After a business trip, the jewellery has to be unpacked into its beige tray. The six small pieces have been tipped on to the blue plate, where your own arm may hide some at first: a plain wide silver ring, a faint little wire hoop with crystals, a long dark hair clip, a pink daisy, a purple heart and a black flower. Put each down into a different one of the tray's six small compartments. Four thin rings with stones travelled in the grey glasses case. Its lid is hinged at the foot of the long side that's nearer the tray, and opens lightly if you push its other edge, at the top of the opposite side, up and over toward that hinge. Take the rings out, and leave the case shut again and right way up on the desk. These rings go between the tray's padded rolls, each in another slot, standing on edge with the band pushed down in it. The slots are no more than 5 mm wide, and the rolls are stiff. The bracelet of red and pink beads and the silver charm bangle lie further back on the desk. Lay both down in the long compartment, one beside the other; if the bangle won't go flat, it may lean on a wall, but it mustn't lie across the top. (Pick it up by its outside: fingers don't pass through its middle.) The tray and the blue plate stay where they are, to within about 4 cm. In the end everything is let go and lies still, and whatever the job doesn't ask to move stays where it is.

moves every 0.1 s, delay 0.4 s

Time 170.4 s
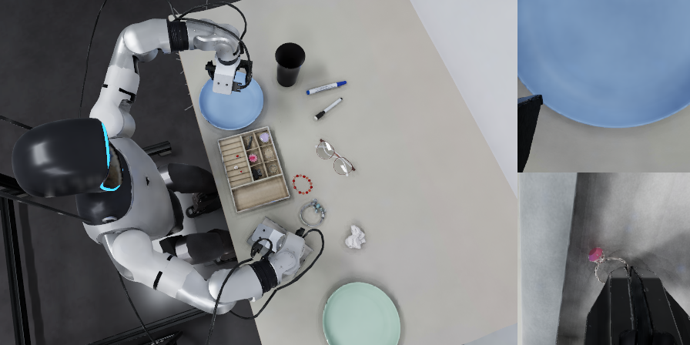C575 R517728257499600501545500589002e482664235 L480703368499600500401499516083e435651362

R499502500
R499502499
R499502500
R499501500
R499501500
R499502500
R499502500
R499501500
R499501500
R499502500
R499502500
R499501500
R499498500
R500494500
R501493503500509500500
R503492505501518500500
R506492509502531498500
R507493511502538498500
R506494508502542498500
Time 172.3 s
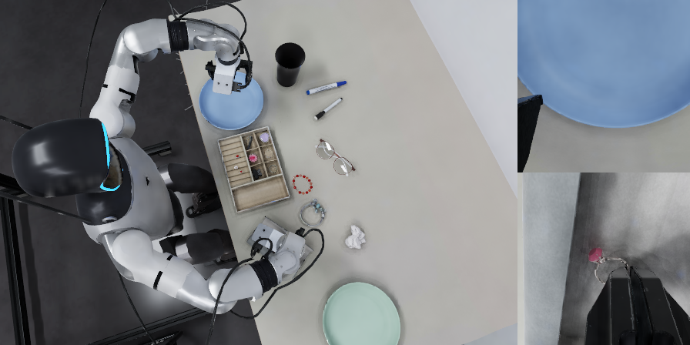C575 R516728256498600499547502588002e482664235 L480703368499600500401499516083e435651362

R505495506502543499500
R503495505502543499500
R503495503501543499500
R501497502501537499500
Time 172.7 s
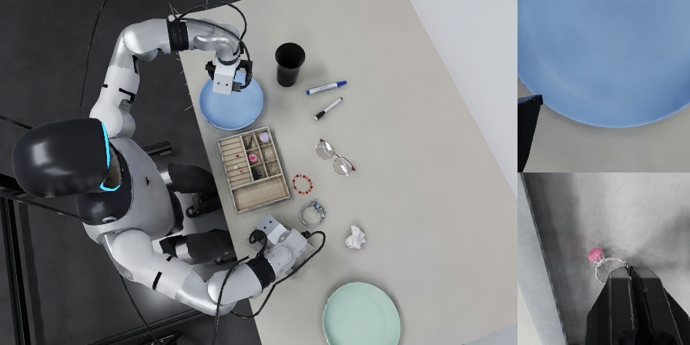C575 R517727257498600499574502568002e482663234 L480703368499600500401499516083e435651362

R501498501501531499500
R501498502502518498500
R502497503502508498500
R503497504502502498500
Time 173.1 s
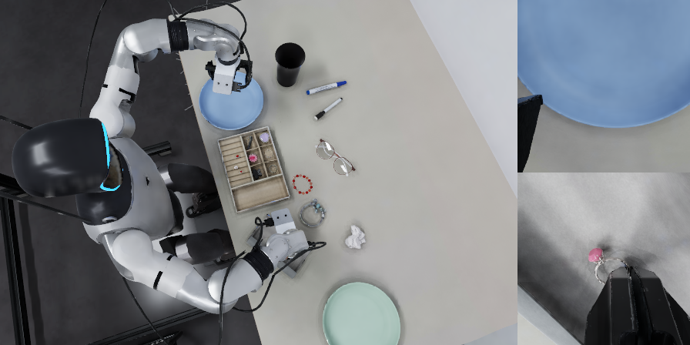C575 R518727257498600499598502517002e482664235 L480703368499600500401499516083e435651362

R503497503
R503497503
R503497504
R503497503501500499508
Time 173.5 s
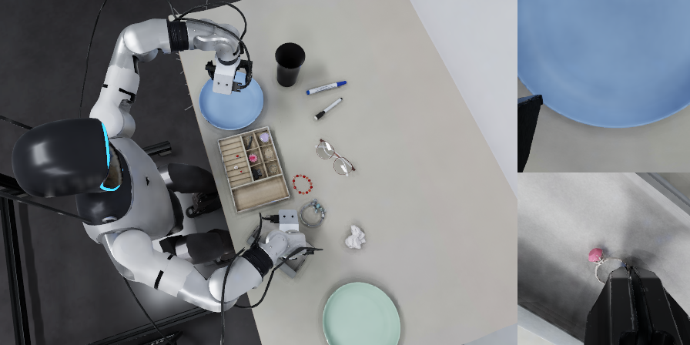C575 R517728257498600499600502502002e482664236 L480703368499600500401499516083e435651362

R503497503501500499508
R502498503501500500506
R502498502
R501498501
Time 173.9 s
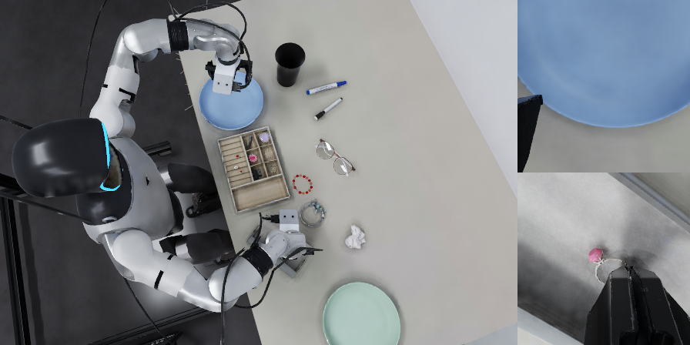C575 R518728257499600499600501501002e482664236 L480703368499600500401499516083e435651362

R501498501
R501495501
R500491500
R500485500
